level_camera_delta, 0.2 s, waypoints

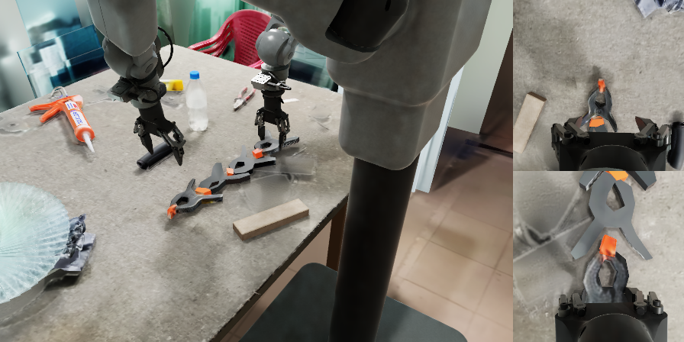R 47 752 1204, 0 100 0, -83 0 56, 63. L -213 609 915, 10 98 15, -84 0 54, 89. Camera 772, 0 58 82, 100 0 0

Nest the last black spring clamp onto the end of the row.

R496504497500500500485 L500500500500500500501
